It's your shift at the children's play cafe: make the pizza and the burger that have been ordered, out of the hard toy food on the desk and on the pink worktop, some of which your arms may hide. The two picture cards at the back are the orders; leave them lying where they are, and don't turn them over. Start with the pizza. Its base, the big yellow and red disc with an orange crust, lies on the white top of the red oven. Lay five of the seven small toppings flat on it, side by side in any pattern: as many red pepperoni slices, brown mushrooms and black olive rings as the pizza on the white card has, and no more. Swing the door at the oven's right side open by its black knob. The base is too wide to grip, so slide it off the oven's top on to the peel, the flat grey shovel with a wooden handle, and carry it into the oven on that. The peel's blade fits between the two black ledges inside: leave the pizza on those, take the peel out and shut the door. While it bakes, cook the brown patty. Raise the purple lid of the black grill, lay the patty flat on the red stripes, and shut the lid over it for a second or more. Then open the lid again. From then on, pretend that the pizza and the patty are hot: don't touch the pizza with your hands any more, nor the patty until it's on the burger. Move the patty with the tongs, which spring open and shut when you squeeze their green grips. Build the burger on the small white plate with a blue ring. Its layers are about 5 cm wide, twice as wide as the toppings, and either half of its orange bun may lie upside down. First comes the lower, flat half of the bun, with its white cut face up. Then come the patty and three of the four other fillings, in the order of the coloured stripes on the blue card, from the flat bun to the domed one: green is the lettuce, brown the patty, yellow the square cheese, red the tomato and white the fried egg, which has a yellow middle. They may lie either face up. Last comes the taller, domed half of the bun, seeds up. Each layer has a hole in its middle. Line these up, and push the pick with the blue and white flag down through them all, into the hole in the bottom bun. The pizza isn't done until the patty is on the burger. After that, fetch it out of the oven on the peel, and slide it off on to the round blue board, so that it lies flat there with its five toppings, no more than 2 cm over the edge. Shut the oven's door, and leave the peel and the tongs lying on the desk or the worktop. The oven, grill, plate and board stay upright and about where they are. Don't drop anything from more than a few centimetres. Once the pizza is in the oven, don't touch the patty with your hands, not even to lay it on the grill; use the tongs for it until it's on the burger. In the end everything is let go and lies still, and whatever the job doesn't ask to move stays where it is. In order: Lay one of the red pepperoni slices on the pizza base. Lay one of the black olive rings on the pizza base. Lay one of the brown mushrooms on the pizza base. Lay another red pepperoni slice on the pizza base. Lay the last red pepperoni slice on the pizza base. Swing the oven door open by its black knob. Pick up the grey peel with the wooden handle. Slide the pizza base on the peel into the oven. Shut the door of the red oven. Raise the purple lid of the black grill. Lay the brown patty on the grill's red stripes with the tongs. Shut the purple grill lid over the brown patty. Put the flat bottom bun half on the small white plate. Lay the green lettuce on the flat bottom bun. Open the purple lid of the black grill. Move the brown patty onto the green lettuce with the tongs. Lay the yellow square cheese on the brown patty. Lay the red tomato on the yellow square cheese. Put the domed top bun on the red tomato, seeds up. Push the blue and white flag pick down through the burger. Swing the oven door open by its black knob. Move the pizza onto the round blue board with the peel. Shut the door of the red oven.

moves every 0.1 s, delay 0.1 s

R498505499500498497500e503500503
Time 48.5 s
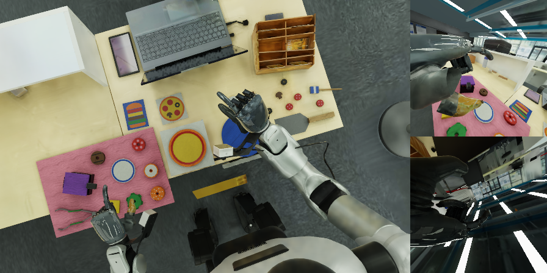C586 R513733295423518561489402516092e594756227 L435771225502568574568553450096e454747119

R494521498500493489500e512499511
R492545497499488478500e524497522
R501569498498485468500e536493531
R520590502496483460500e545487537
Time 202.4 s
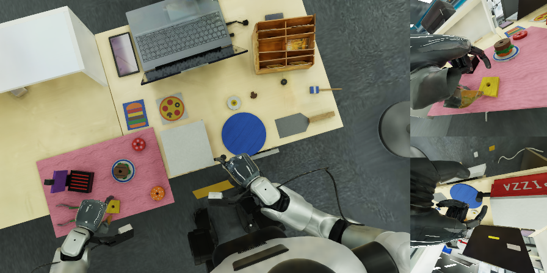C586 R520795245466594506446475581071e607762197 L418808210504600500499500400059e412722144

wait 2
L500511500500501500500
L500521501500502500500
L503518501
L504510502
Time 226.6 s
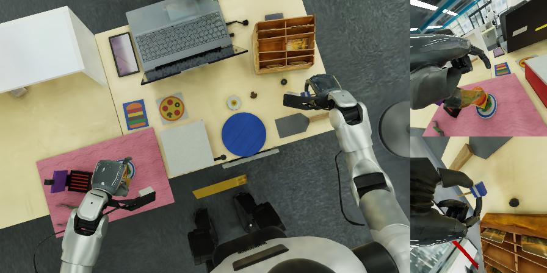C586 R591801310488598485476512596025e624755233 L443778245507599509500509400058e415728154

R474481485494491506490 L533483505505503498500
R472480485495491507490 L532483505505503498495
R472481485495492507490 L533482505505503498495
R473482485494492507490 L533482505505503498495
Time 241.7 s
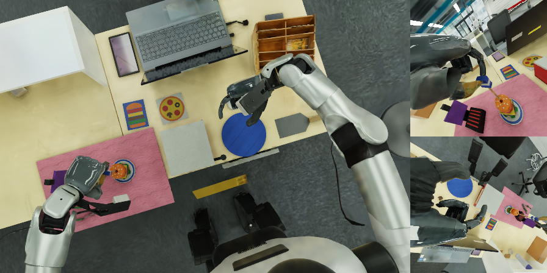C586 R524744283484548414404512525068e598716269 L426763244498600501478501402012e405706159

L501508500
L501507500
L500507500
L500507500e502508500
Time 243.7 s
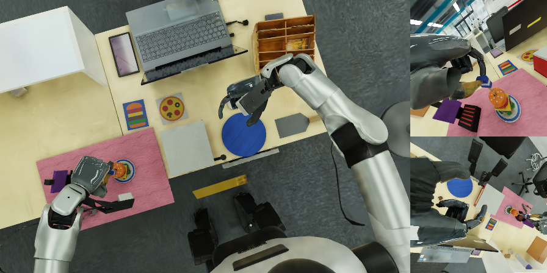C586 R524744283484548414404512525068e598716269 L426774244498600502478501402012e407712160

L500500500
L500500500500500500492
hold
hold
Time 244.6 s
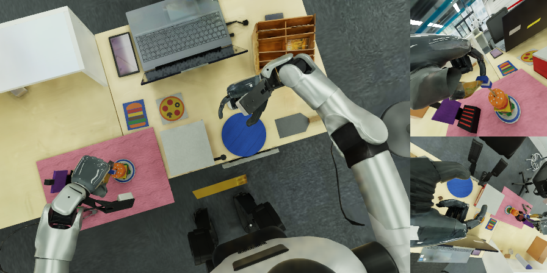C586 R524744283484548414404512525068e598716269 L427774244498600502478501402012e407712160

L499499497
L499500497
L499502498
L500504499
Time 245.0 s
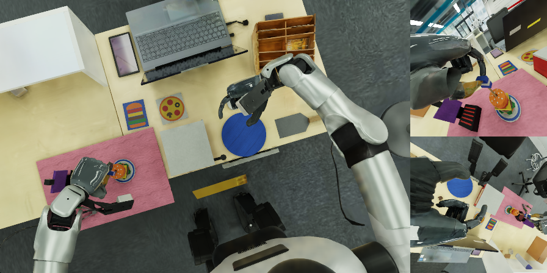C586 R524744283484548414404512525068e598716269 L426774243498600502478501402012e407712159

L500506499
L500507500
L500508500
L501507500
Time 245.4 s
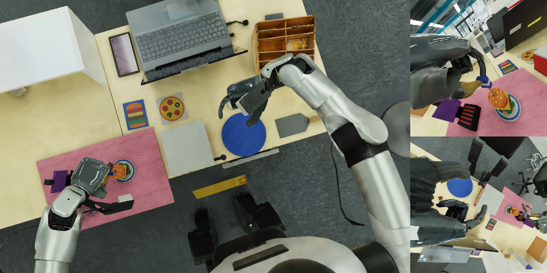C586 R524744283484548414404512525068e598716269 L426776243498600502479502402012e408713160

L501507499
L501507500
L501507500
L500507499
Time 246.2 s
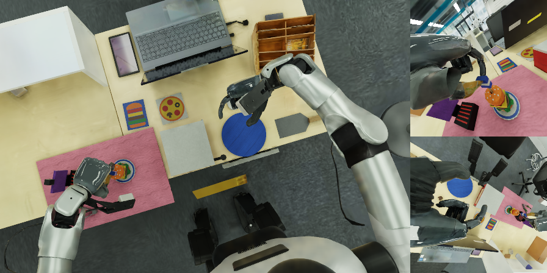C586 R524744283484548414404512525068e598716269 L426780243498600502479502402012e408715161

L501507499
L500500500
L500500500500500500492
hold
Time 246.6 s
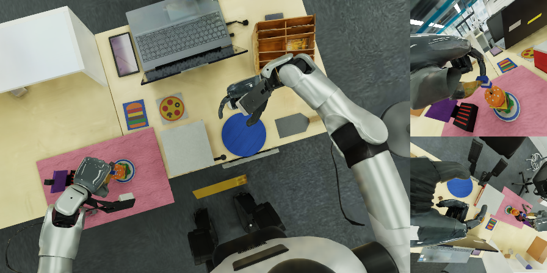C586 R524744283484548414404512525068e598716269 L426780243498600503479502402012e409715161

hold
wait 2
L500499500
L500497500
L500497501
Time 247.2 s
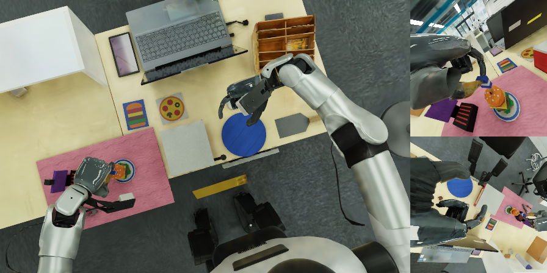C586 R524744283484548414404512525068e598716269 L426780243498600503478502402012e409715161

L499498503
L500501503
L500503502
L501504501
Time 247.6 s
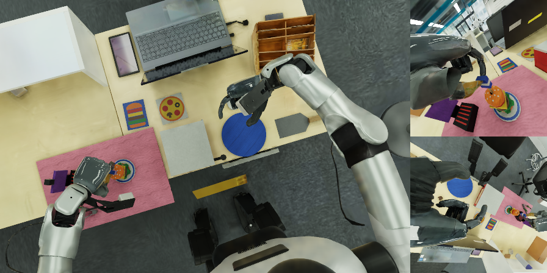C586 R524744283484548414404512525068e598716269 L426780244498600503479502402012e409715161

L501506500
L500500500
L500500500500500500492
hold
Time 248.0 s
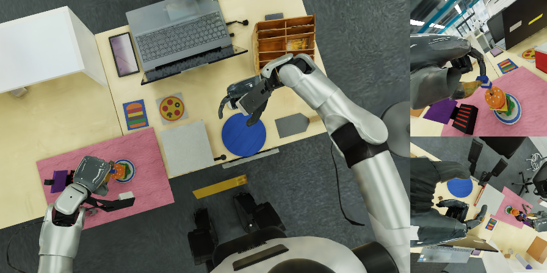C586 R524744283484548414404512525069e598716269 L426780244498600504479503402012e409715162

hold
hold
L500499500
L500497500
L501497498
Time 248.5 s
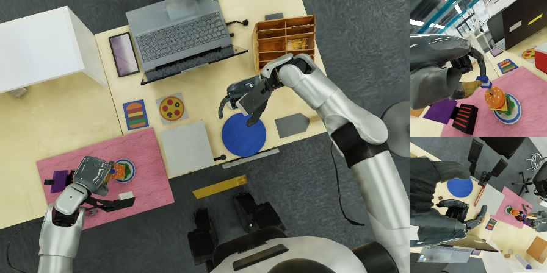C586 R524744283484548414404512525069e598716269 L426780244498600504479503402012e409715161

L502498497
L503499497
L503499496
L502501498
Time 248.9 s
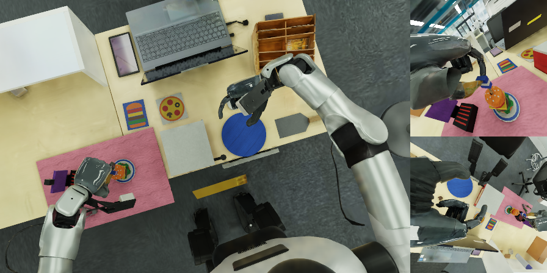C586 R524744283484548414404512525069e598716269 L427780243498600504479503402012e409715160

L501504499
L500505500
L501506500
L500500500
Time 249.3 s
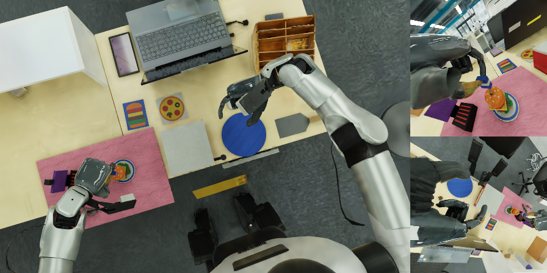C586 R524744283484548414404512525069e598716269 L426780243498600505479505402012e409715160

L500500500500500500492
hold
hold
L500499500
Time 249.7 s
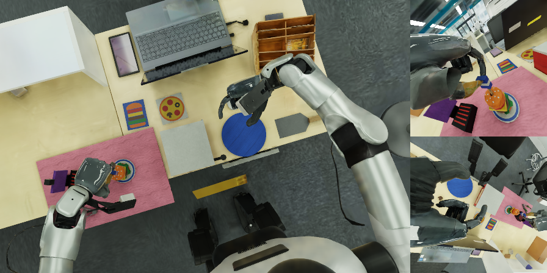C586 R524744283484548414404512525069e598716269 L426780243498600505479505402012e409715160

L500497500
L500497501
L500498503
L500498504
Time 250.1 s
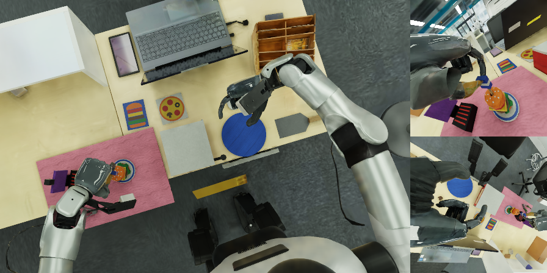C586 R524744283484548414404512525069e598716269 L426780243498600505479504402012e409715160

L501498505
L501500503
L501503502
L500505501
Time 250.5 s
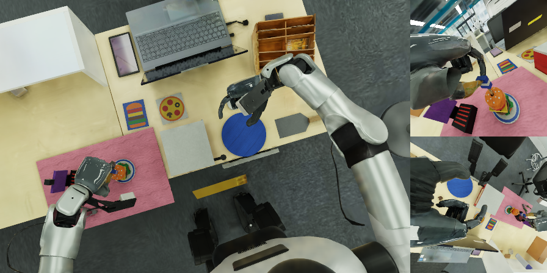C586 R524744283484548414404512525069e598716269 L426780244498600505479504402012e409716161

L501506501
L500507500
L501506500
L501506500
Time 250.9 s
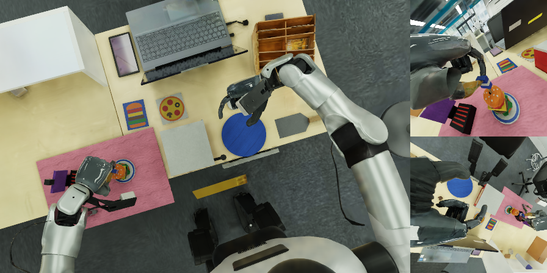C586 R524744283484548414404512525069e598716269 L426783244498600505479504402012e410717162

L501506500
L501506500
L501507499
L501507499
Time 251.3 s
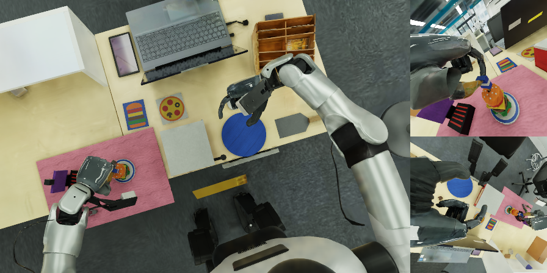C586 R524744283484548414404512525069e598716269 L426785244498600505479504402012e410718162

L501506500
L501504500
L501502500
L501502500
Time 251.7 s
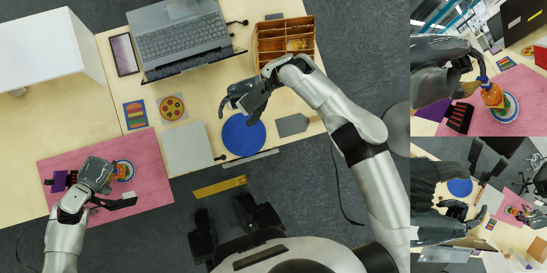C586 R524744283484548414404512525069e598716269 L426786244498600505479505402012e411719163

L501502500
L501502500
L501502499
L501502499
L501502499
L501502499
L501501500499500500514
L500501500499500500509
L500501500500500500522
L500501500500500500518
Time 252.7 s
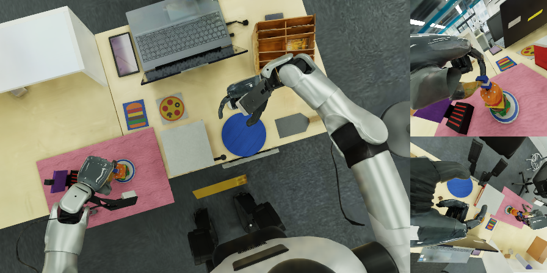C586 R524744283484548414404512525069e598716269 L426787244498600505479504402019e411719163

L501500500500500500511
hold
L503479494
L504458487
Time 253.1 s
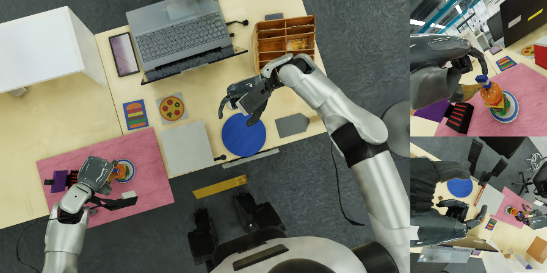C586 R524744283484548414404512525069e598716269 L428785243499600504479504402027e409716160

L503453474
L505460462
L502479472
L496494489
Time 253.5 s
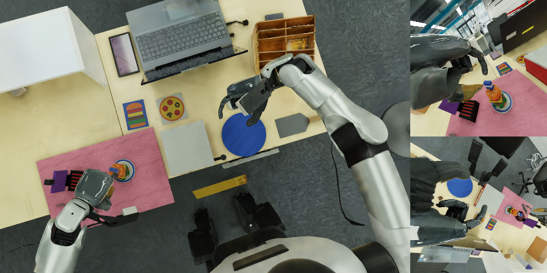C586 R524744283484548414404512525069e598716269 L430769233499600505479505402027e406708151

L498499499
hold
hold
R500512492505502500500
R499523484511505500500
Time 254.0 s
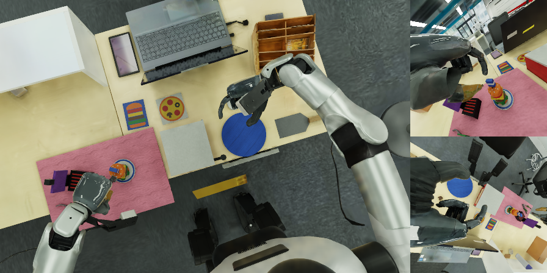C586 R524745282483552416404512527069e601718268 L430769233498600505479504402027e405706149

R501529480512506500500
R502529479512506500500
R501529479513506500500
R501529479513506499500
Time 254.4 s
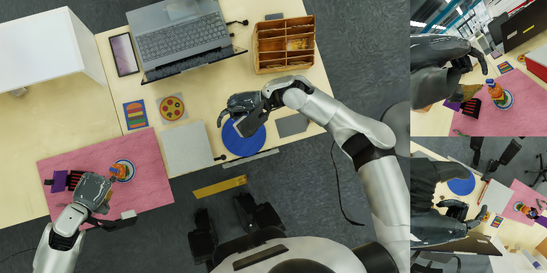C586 R523757275476567430407505537069e611729264 L430769233498600505479504402027e405706149

R501529479513505499500
R501530479513505499500
R501530478512506499500
R501530478512506500500
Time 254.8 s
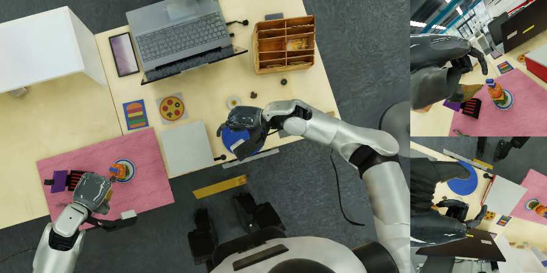C586 R523768267471579447411498546069e618737258 L430769233498600505479504402027e405706149

R501530478512505500500
R501529477512505499500
R500529477513506499500
R500530477513506499500
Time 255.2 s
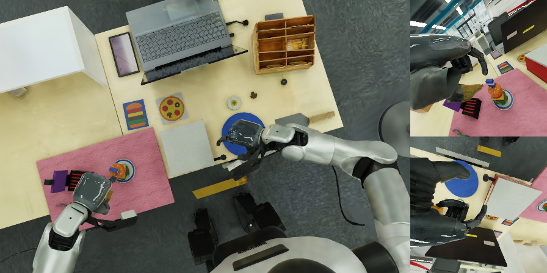C586 R523780260467588467416488552069e621744250 L430769233498600505479504402027e405706149

R500527478511505499500
R499522481508504500500e500520472
R499517485507503500500e499519472
R500511489502502500500
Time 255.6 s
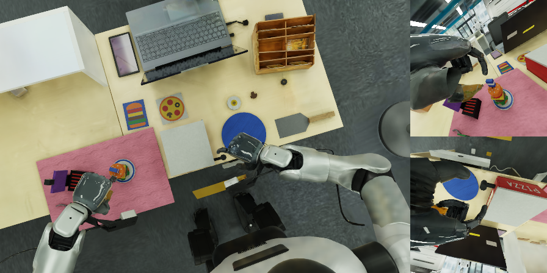C586 R523790253466592483419481555069e622750242 L430769233498600505479504402027e405706149

R500508493502502500500
R499508495504502500500
R500510492504502500500e499509483
R500508494503502500500e499510481
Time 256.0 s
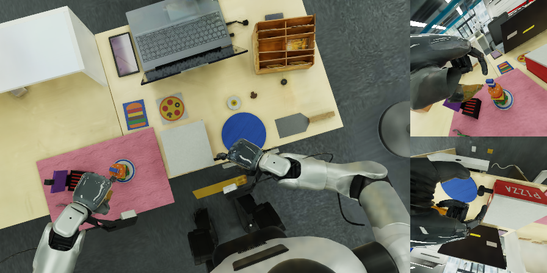C586 R523793251465593489420477556069e621754237 L430769233498600505479504402027e405706149

R500507494502502500500
R500506496
R500506496502501500500
R500506496503501500500
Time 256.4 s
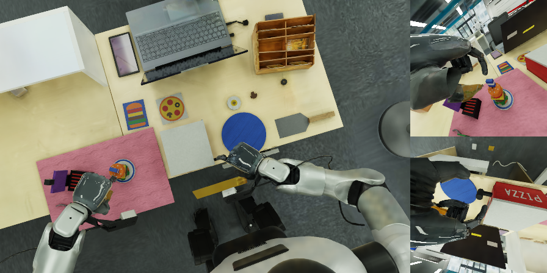C586 R523795249465593492421476557069e621756232 L430769233498600505479504402027e405706149

R500504496e498506486
R500502498e498505488
hold
hold
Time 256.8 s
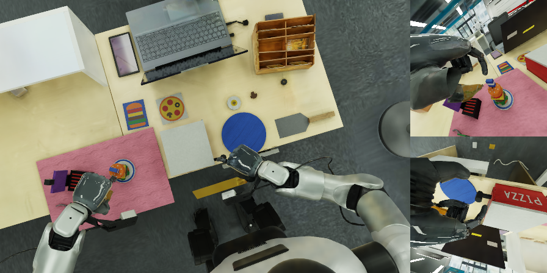C586 R523796248465594494422475557069e620757229 L430769233498600505479504402027e405706149

hold
R500511501
R499523500
R507519501
R513509503
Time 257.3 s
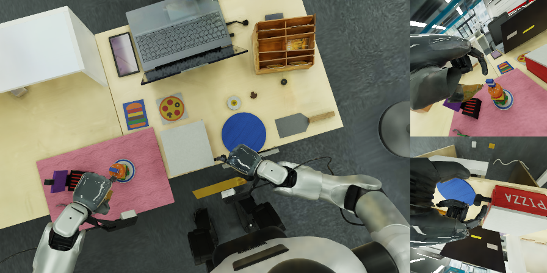C586 R523802248465593493422475557069e621758228 L430769233498600505479504402027e405706149

R521503511e516498497
R526501516e520497498
R528501520
R527501522
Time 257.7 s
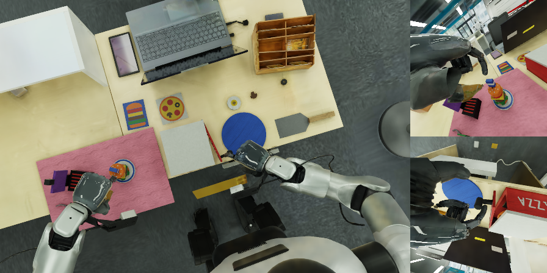C586 R532803253465593493422475557069e627756228 L430769233498600505479504402027e405706149

R524500526
R522500529
R520500532
R518500533
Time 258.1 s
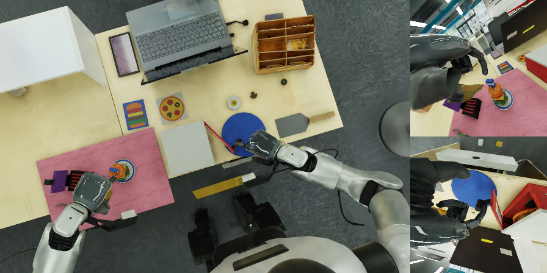C586 R541803263465593493421475556069e632753232 L430769233498600505479504402027e405706149

R514499534
R511499535
R508499536
R505499537
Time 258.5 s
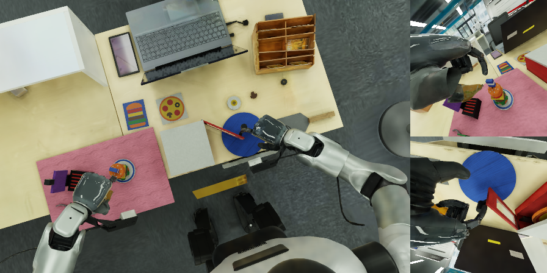C586 R545803276465594493421475556069e631751237 L430769233498600505479504402027e405706149

R500499537
R497498536
R494498536
R491497536
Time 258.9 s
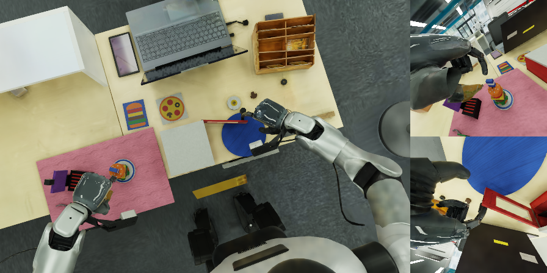C586 R545803290466594493421475556069e624748244 L430769233498600505479504402027e405706149

R487497534
R485497533
R493482517501501500496
R503467502501502499500
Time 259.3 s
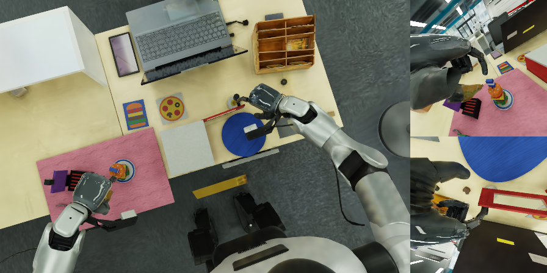C586 R540801301466594493422475557069e617746249 L430769233498600505479504402027e405706149

R514471497499503500484
R519481498498504500486
R521485499498504499479
R521484499499504499486
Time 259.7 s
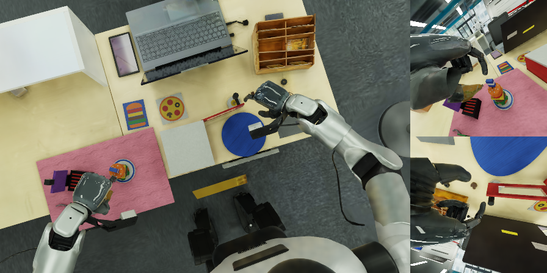C586 R546791300466594493424477561047e625745248 L430769233498600505479504402027e405706149

R513490500500503500494e512502493
R505497500e503503495
hold
hold
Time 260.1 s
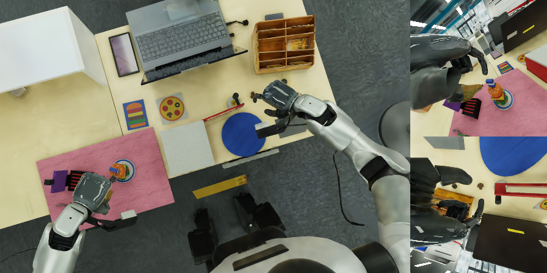C586 R550789300466594494426477563040e630745246 L430769233498600505479504402027e405706149

hold
R506503499498502500500e504501497
R526514498494508500500e513504488
R553528498491515500500e526507476
R576537495489520499500e535507466
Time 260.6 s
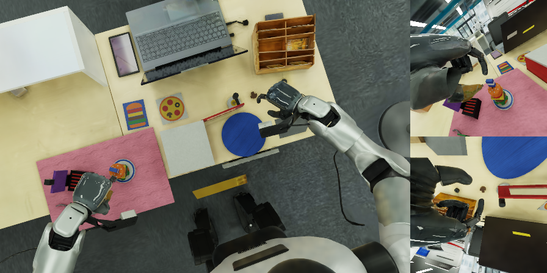C586 R559793299464593491433481572040e635746242 L430769233498600505479504402027e405706149

R590539490488523497500e540503461
R595535486489523495500e540497461
R590526485491520494500e537492465
R574517487494515495500e529491473
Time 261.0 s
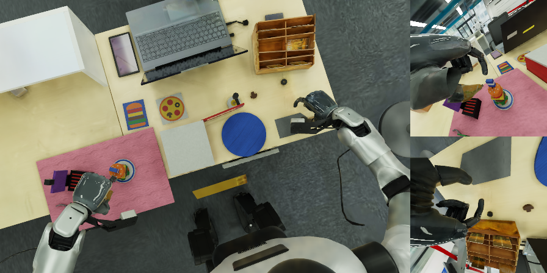C586 R595807295465593488459496591040e649746229 L430769233498600505479504402027e405706149

R547509491497509496500e518493483
R520504495499504498500e508496493
R505500499
hold
